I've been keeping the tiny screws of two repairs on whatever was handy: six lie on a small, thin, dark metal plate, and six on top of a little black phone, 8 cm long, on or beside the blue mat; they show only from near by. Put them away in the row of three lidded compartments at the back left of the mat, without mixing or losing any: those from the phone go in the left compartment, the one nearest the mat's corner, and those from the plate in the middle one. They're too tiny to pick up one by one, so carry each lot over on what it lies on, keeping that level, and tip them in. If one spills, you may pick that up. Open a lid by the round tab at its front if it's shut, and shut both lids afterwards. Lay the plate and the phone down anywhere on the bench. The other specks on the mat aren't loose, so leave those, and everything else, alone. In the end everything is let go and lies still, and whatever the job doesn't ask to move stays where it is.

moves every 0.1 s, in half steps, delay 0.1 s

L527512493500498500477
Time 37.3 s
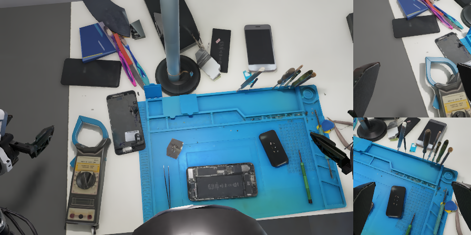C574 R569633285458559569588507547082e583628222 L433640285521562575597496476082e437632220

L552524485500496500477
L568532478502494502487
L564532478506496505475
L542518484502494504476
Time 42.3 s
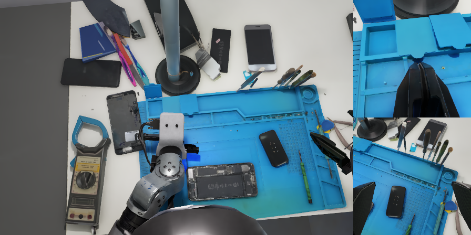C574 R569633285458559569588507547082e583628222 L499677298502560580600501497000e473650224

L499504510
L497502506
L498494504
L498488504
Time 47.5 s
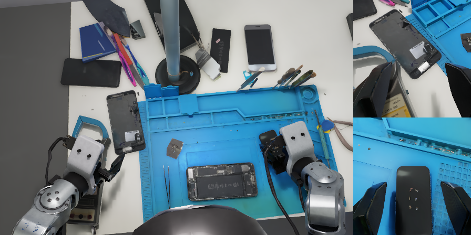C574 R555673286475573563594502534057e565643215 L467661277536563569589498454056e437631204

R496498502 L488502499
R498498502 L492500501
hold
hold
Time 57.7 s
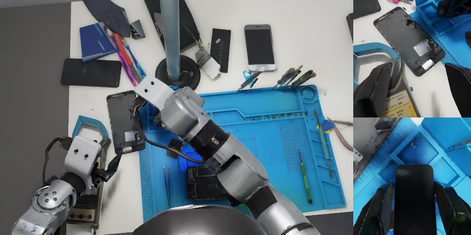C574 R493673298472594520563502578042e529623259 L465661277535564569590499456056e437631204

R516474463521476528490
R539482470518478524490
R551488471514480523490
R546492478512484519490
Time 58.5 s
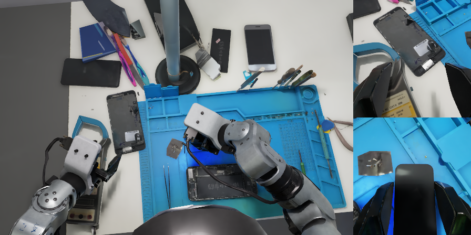C574 R512673288449582525547502588042e560637245 L465661277535564569590499456056e437631204

R545490490510488519490
R547492492510492517490
R535490495509494515490
R522492500507498511490
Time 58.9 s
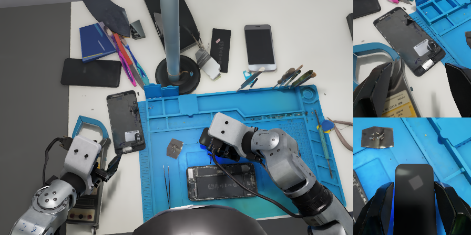C574 R520673285440576525540502592042e569637237 L465661277535564569590499456056e437631204

R518502502503498506490
R516510500
R520516498502500504490
R516512498
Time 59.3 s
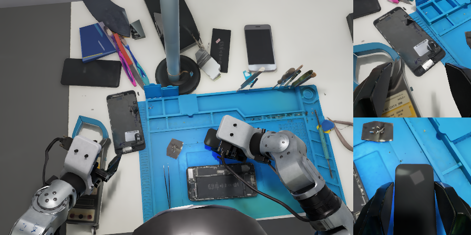C574 R522674285437573525537501593042e571637234 L465661277535564569590499456056e437631204

R512510499
R508510501
R508514501
R506516501
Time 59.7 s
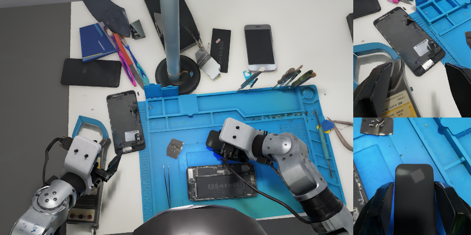C574 R523675285435572525537501593042e572637232 L465661277535564569590499456056e437631204

R506516499
R506512499
R506506499
R506504501
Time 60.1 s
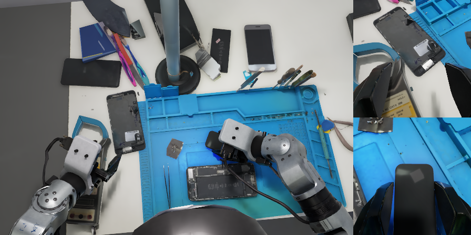C574 R523677285435572525537501593042e571637232 L465661277535564569590499456056e437631204

R508504501
R508504501
R506500501
R504500502
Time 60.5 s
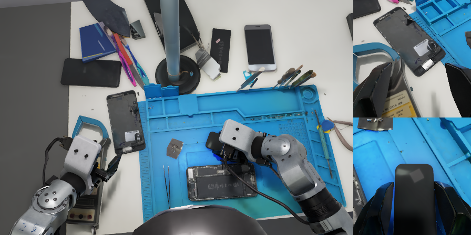C574 R523678284435572525537502593042e571637232 L465661277535564569590499456056e437631204

hold
hold
hold
hold
R500500500500500500514
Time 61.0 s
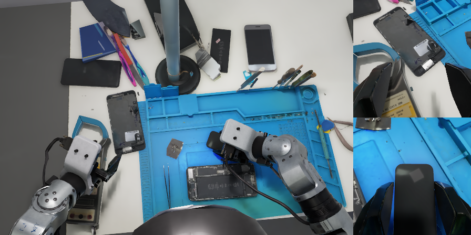C574 R524678285435572525538501593042e571637232 L465661277535564569590499456056e437631204

R500500500500500500514
R500500500500500500511
hold
hold
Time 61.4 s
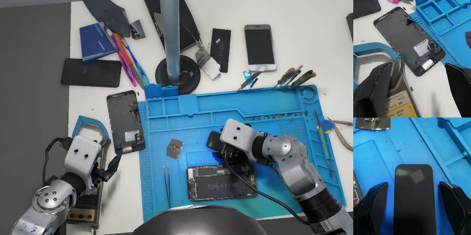C574 R524678285435572526538501593054e571637232 L465661277535564569590499456056e437631204

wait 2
R496472498
R490446497
R467444493
R443458488496500498500
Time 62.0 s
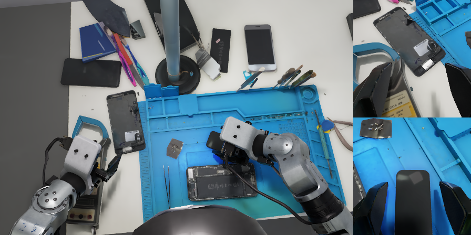C574 R523672285436572527538499592054e571637233 L465661277535564569590499456056e437631204

R424480481494498497500
R422498478493498493500
R432508479495498493500
R443516482495498493500
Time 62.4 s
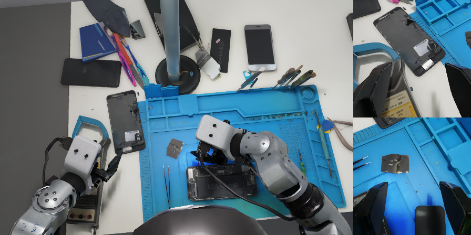C574 R509667283435572525537501593054e565639239 L465661277535564569590499456056e437631204

R457522488497500494500
R465522491499500494500
R476520494
R484520496
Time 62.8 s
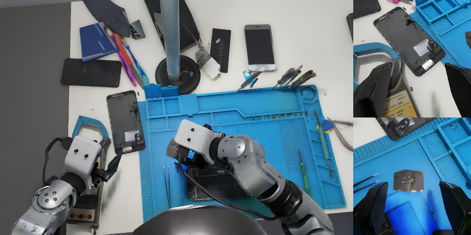C574 R501669281437574523536502593054e559640241 L465661277535564569590499456056e437631204

R488520497
R490518499
R490518497
R490518497
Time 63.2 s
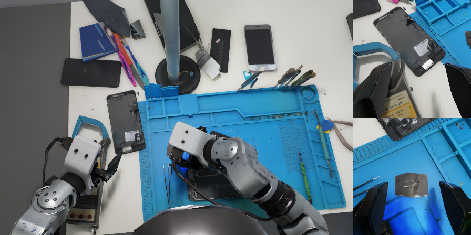C574 R499672281437574524537501593054e557641241 L465661277535564569590499456056e437631204

R492518495
R492516495
R494512497
R494506497
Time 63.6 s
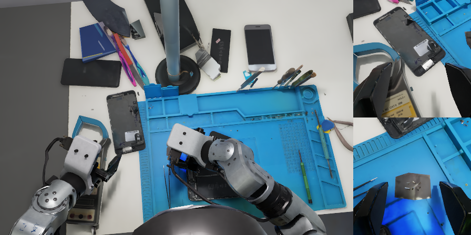C574 R498675281438575524537501593054e556642240 L465661277535564569590499456056e437631204

R496504498
R498502496
R498502498
R498502498
hold
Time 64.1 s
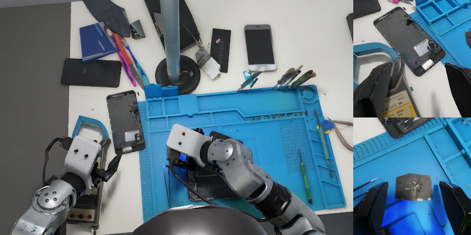C574 R498675281438575524537501593054e556642240 L465661277535564569590499456056e437631204

hold
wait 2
R500506500
R502512500500502500500
R502512500
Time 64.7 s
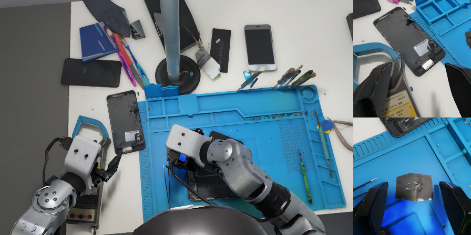C574 R498676281438575524537501593054e556642240 L465661277535564569590499456056e437631204

R502514500498504500500
R502514500
R502510500
R502508500
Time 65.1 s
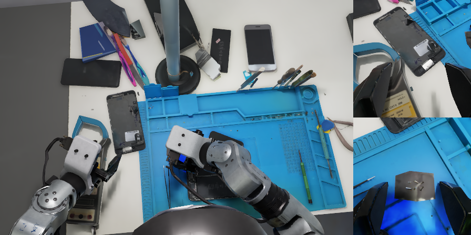C574 R498678280438575524538502593054e555642239 L465661277535564569590499456056e437631204

R502510500
R502508500
R502508498
R504508498
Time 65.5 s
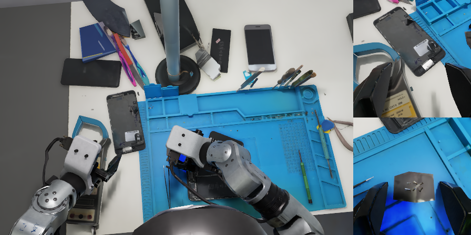C574 R498678281438574524537501593055e555642239 L465661277535564569590499456056e437631204

R504508498
R504508498
R504508498
R504508498
R504508498
R504508498
R504506498
R504504498498504500478
R504502496498504500478
R504502498498502500487
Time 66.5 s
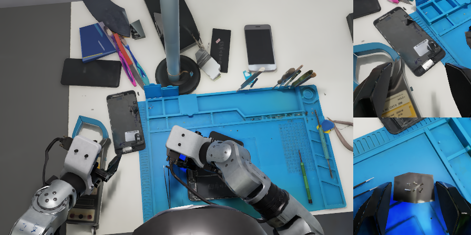C574 R498678281437574524538501593043e555642238 L465661277535564569590499456056e437631204

R504504498496502498490
R502502498498502500490
R504504498498502500490
R504504498
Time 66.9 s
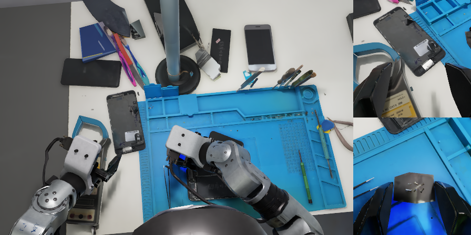C574 R498678281438574524538502592043e555643238 L465661277535564569590499456056e437631204

R502504496
R502504496
R502504498
R500500500500500500490
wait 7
R502482504
R501466508
R501452514502502500490
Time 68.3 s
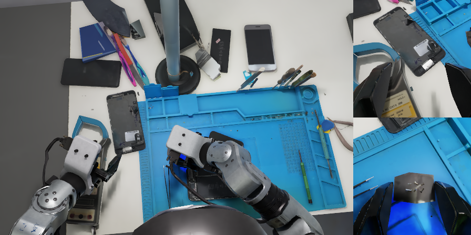C574 R498678281439575525539502592043e555642239 L465661277535564569590499456056e437631204

R496448516502502502490
R500460522502512502490
R501472528502518504490
R504484537502528504490
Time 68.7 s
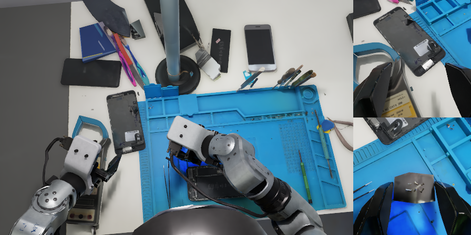C574 R499671284440575527543502590043e554641242 L465661277535564569590499456056e437631204

R508490543504532502490
R511494547504536500490
R513496550504536498490
R511496549504536498490
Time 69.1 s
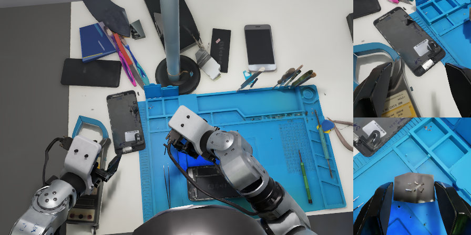C574 R500670289445575537559503581043e549642242 L465661277535564569590499456056e437631204

R511496549504534498490
R509496535504522498490
R505498531504516500490
R501498528506510501490
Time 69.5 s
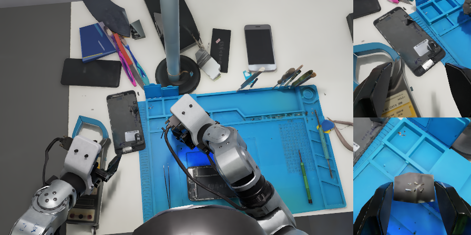C574 R502671296453575546572503569043e544642242 L465661277535564569590499456056e437631204

R495496530506508501490
R496494522506504499490
R492494519
R492496519
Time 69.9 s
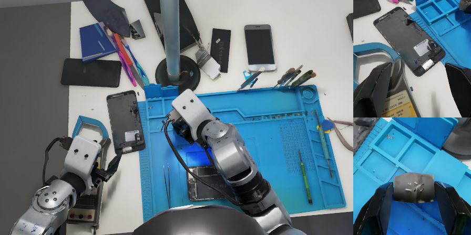C574 R502672299456575548576503565043e542642243 L465661277535564569590499456056e437631204

R490496521
R490498519
R488496517506498503490
R489494513506498503490
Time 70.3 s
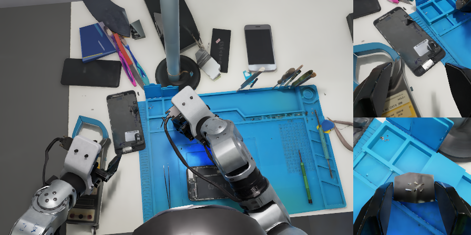C574 R502674301456576549576502565043e542641244 L465661277535564569590499456056e437631204

R489490509506498503490
R489488507
R487488507506498503490
R489488507
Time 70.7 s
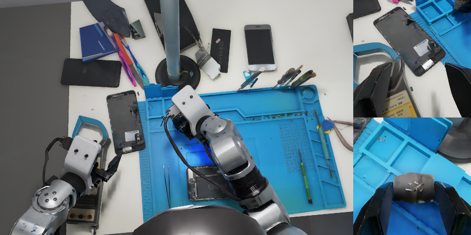C574 R502674302456575549576502564043e541641244 L465661277535564569590499456056e437631204

R491490505
R496494504
R498496502
hold
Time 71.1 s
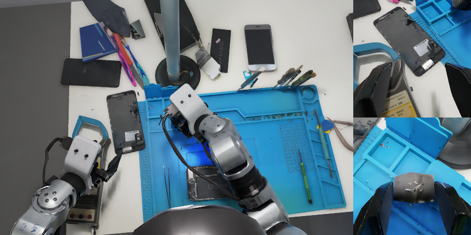C574 R501673302455574550576502565043e541641244 L465661277535564569590499456056e437631204

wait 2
R496498500491498493490
R492498499483498486490
R496508496474498481490
R501516490472500481490
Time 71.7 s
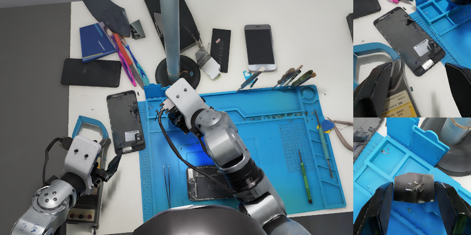C574 R499670304458577547575501566043e539638248 L465661277535564569590499456056e437631204

R505516490474502481490
R505516490475502484490
R503514490479502486490
R505512492481502488490
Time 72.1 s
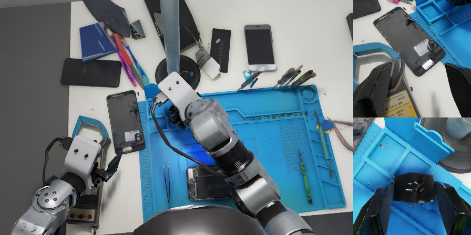C574 R500671304467587538576500565043e535632254 L465661277535564569590499456056e437631204

R503508494483502490490
R503506494483500490490
R503506494483502490490
R503506494483500490490
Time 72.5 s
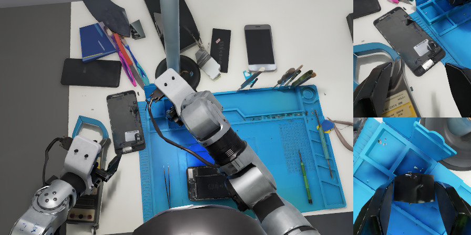C574 R500672304474592530576500566043e531627258 L465661277535564569590499456056e437631204

R503506494483502490490
R503506494485502490490
R505506494488502495490
R504506496492502497490
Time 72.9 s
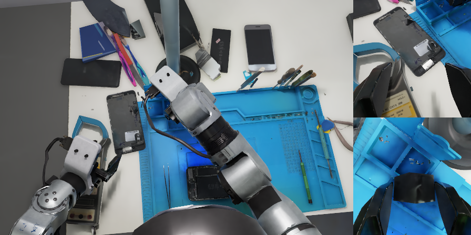C574 R499672303479595524576501565043e529622260 L465661277535564569590499456056e437631204

R502504496
hold
hold
hold
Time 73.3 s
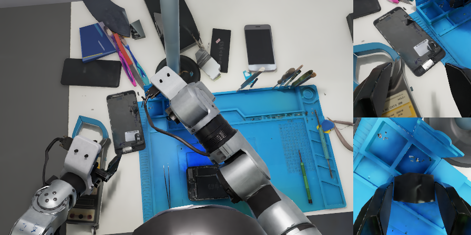C574 R500672303480595522576502565043e529622260 L465661277535564569590499456056e437631204

R501494486507494511490
R503488472516486518490
R498482460524478524490
R486476454528474527490
R487484452530476527490
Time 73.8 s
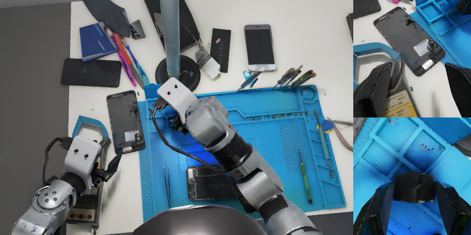C574 R501673297467591525571506570043e537631255 L465661277535564569590499456056e437631204

R489490451530478525490
R488494455528480525490
R490494463526482521490
R493494473521486516490
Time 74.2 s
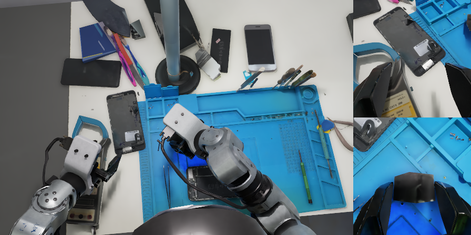C574 R500673287451581531561506579043e546641244 L465661277535564569590499456056e437631204

R494500483515490511490
R495508491511494507490
R499514494508496505490
R500510496506498503490
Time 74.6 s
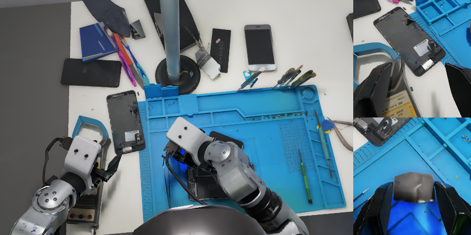C574 R499674283444575535555503583043e550644237 L465661277535564569590499456056e437631204

R502512498
R502516500
R502518500
R502520498
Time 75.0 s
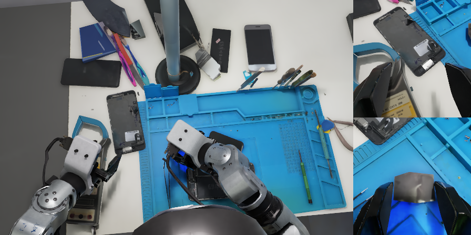C574 R499676283443574536554502584043e551644236 L465661277535564569590499456056e437631204

R502518498
R502512496
R502508496
R500504496
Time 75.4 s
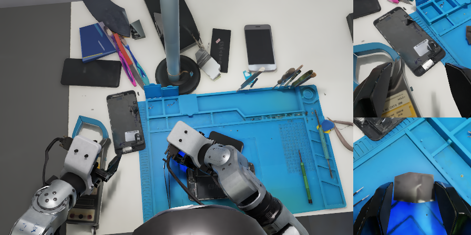C574 R499678283443574536554502584043e551645235 L465661277535564569590499456056e437631204

R500504498
R500504498
R502504498
R502504498
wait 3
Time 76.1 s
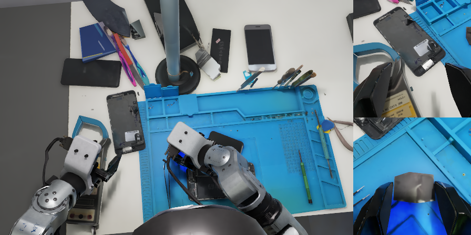C574 R499678283443574536555502584043e551645234 L465661277535564569590499456056e437631204

hold
R500500500500500500514
R500500500500500500513
R500500500500500500509
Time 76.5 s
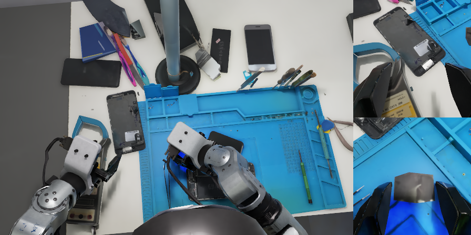C574 R499678283443574536555502584050e551645234 L465661277535564569590499456056e437631204

hold
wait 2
R502474500 L518504522
R502448500 L538508546
R502446498 L538514542
